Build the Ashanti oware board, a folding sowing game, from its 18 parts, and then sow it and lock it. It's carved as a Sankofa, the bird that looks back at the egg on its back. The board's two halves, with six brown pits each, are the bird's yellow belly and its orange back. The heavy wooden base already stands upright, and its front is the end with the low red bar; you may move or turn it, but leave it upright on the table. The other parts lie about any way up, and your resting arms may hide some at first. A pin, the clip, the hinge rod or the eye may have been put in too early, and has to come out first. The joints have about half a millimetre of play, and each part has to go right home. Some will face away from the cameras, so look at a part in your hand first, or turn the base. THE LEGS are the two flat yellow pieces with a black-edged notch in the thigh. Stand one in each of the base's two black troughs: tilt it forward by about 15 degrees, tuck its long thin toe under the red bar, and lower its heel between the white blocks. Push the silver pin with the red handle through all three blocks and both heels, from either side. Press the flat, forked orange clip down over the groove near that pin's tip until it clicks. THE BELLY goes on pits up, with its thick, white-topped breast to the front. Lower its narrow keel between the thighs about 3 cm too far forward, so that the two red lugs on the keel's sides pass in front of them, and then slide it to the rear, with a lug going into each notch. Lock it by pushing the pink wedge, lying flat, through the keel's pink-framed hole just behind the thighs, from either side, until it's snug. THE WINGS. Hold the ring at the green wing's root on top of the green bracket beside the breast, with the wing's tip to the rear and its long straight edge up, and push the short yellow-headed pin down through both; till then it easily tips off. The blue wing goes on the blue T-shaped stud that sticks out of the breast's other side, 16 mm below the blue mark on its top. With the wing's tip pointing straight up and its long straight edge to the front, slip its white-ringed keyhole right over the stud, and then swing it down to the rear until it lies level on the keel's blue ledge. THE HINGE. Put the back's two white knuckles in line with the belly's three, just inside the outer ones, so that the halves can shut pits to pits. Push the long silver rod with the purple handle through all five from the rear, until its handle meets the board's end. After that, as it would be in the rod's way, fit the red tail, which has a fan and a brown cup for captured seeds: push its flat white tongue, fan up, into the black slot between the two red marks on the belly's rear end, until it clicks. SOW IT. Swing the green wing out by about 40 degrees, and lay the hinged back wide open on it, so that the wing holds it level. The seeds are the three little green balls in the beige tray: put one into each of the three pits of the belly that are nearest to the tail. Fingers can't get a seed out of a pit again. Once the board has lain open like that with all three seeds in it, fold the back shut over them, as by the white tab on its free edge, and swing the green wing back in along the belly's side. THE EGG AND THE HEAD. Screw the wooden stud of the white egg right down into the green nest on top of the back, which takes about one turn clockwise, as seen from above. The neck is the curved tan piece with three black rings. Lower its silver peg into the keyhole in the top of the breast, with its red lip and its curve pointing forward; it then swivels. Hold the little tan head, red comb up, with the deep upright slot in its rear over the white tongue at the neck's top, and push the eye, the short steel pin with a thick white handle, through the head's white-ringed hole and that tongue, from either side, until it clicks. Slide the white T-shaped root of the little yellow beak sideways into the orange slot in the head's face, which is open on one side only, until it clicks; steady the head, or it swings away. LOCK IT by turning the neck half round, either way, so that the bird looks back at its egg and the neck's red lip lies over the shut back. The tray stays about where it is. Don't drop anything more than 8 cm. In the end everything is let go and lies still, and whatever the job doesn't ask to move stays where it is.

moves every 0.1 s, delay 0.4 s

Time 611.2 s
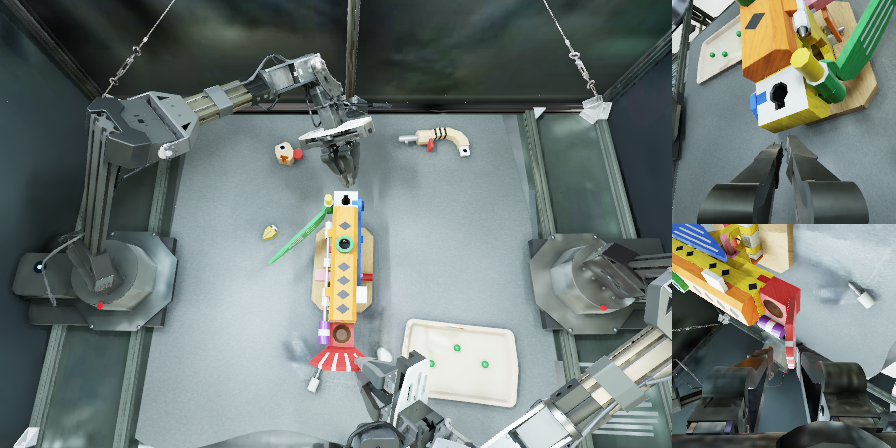C571 R508666247434558547490555417018 L507680331534563430420558514000

R499501498
R499501499
R499501498
hold
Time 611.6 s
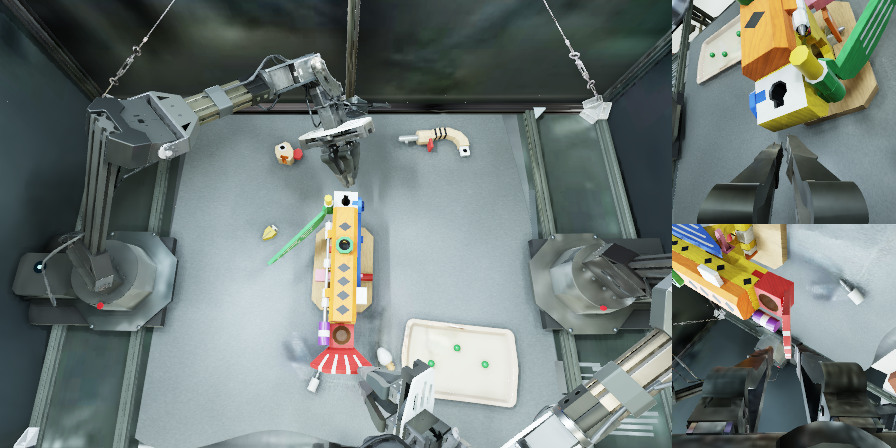C571 R509666245433558546491555417018 L507680331534563430420558514000

hold
R500503500
R501503499
hold
R501502500
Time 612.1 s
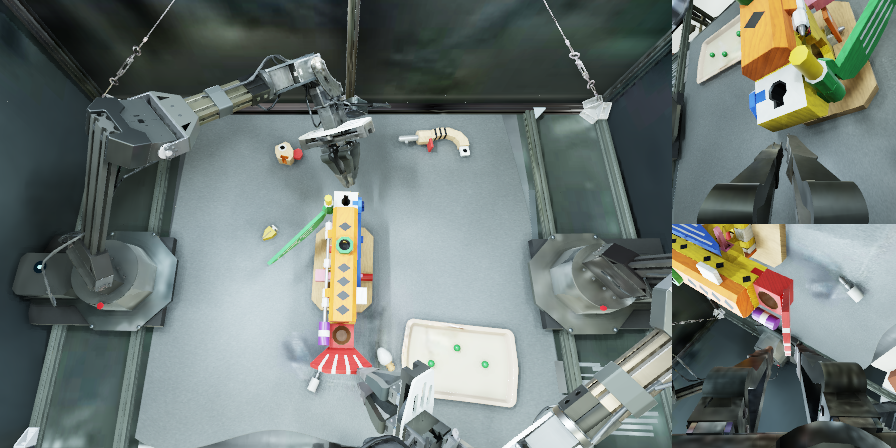C571 R509665245432558545491555417018 L508680331534563430420558514000

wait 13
R501494499 L501493502
R502488497 L501486503500501499500
R504477496502499501500 L501474503502503497500
R506468495503498502500 L500466503504504496500
R510459500507495502483 L499455498508507494500
R513455506510493502483 L498446492512510492500
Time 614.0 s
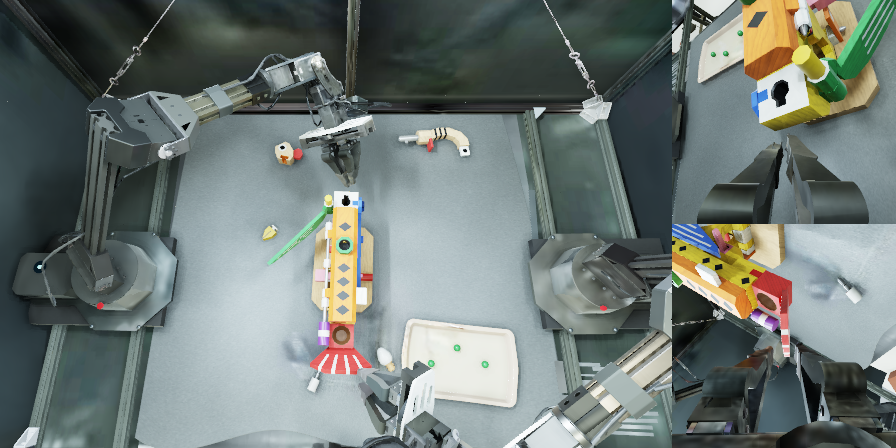C571 R509666245433559546491555417018 L508678332534563430420558514000

R512464513513492501494 L498444486515512490500
R512477519516492500500 L497447480515513490500
R509488517513494500500 L497461483512511492500
R507493519514492500500 L496463483513511492500
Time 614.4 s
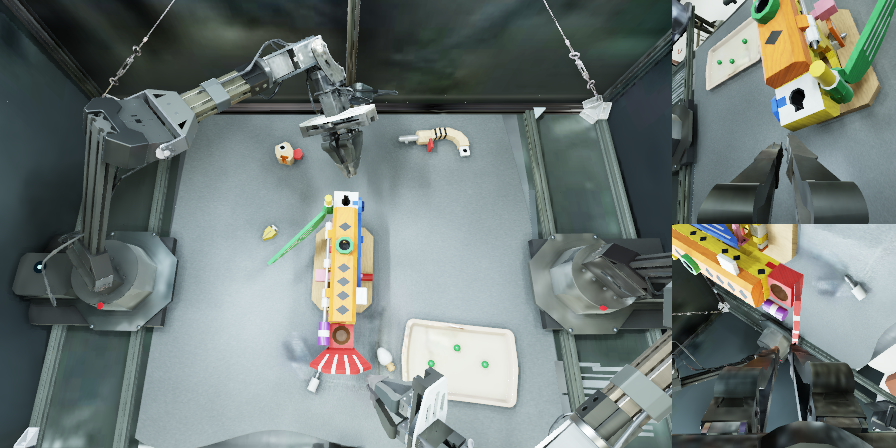C571 R512656244431555547495562421000 L508667333532566432424561523000

R507497521516491499500 L494462482515513491500
R504498516512493499500 L495469486511509492500
R503503519513493499500 L495469482512511492500
R503508523516491498500 L493468481514512491500
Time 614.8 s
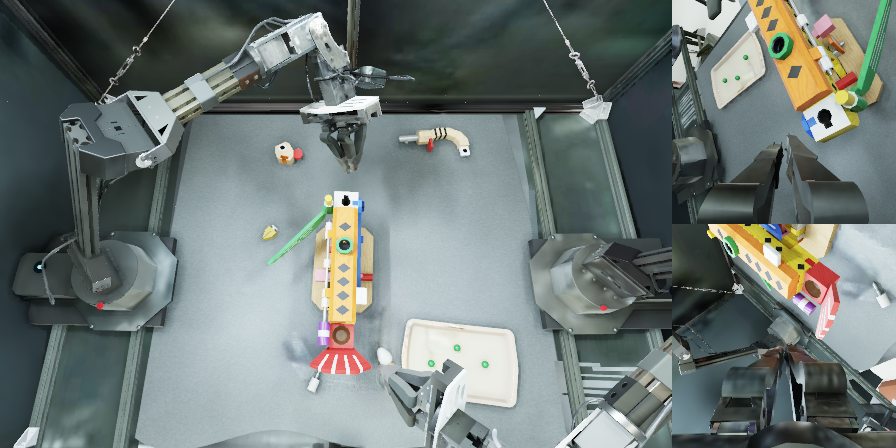C571 R516651250426546549503575434000 L507653326529574439434561544000

R503514528519489497500 L490463478517515490500
R503518529519489497500 L489462475517516490500
R502523528518489496500 L489465475517516490500
R502526526517489495500 L488467477517515490500
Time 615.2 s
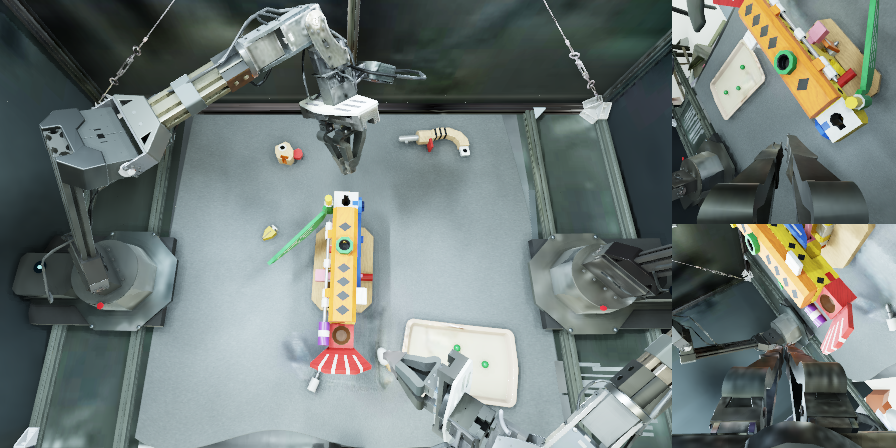C571 R518653255423541549511584447000 L505646322527579445444559558000

R502530525516489494500 L487470478517516491500
R502533525514490493500 L486472478517516491500
R500533522510492494500 L486473479517516491500
R498534520508494494500 L485474480517516491500
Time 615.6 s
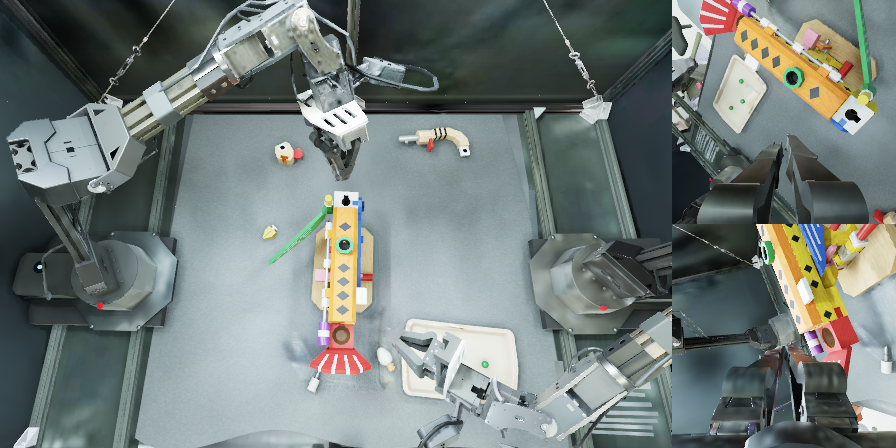C571 R519661263418534545521592468000 L502636313526586456463551578000

R496532517506496494500 L484478481517516493500
R495528514504497495500 L484481482516516494500
R496522512502499496500 L484484483516515495500
R496517510502500497500 L483485484516515495500
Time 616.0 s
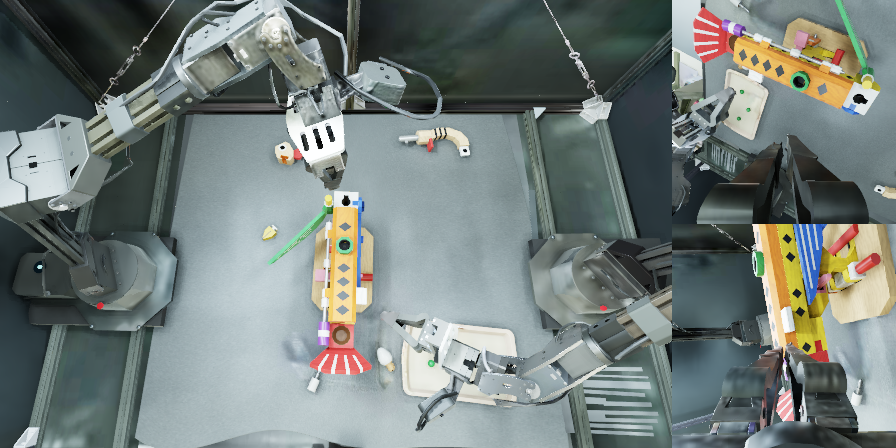C571 R518672270415535540531594484000 L497626305528591470487534593000

R499512508 L484486486516516495500
R500508506 L484488487516516495500
R501505505 L484490489517516496500
R501504505 L484491489517516497500
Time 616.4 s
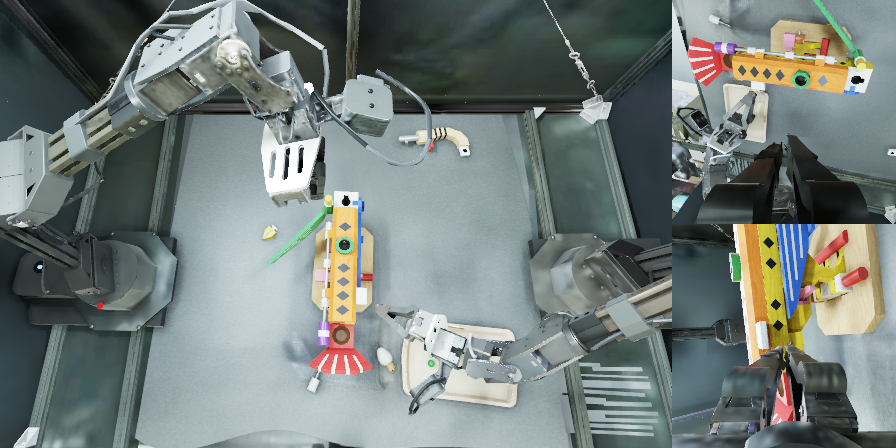C571 R517678273415537538534593486000 L492619299530594483508516598000

R501504505 L486492491517516497500
R501504505 L487494493516515498500
R501503505 L491498496511509499500
R501502504 L493499497510508499500
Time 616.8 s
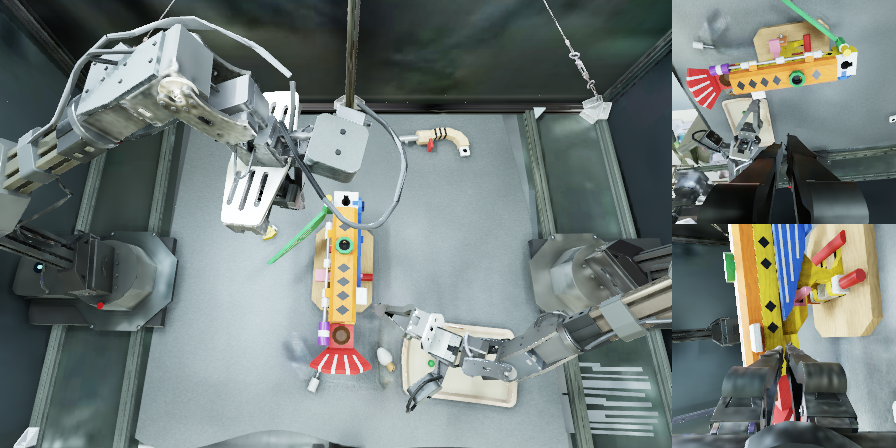C571 R516679273415537538534593487000 L487615296532594493526498597000

R500501502 L494499498510508499500
L494499498510509500500
L496500498508507500500
L496502499508507501500
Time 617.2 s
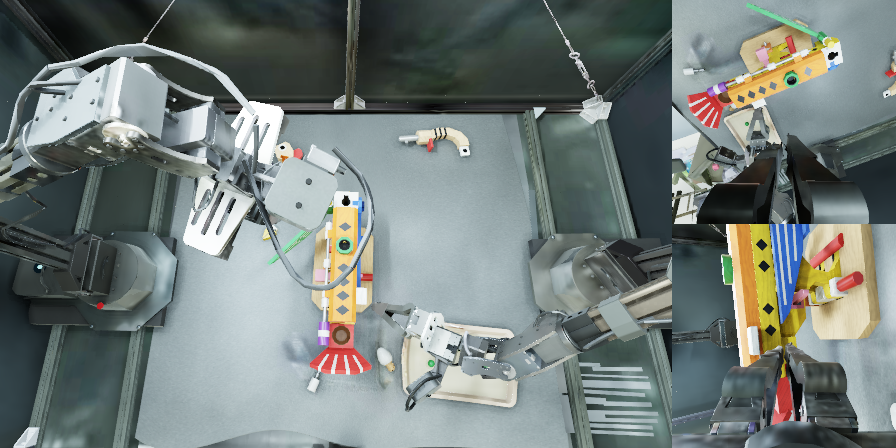C571 R517680274416537539535593487000 L484612293535594502540483590000

L495502499510508500500
L494501498511509500500
L496502497509507500500
L499503499505504501500
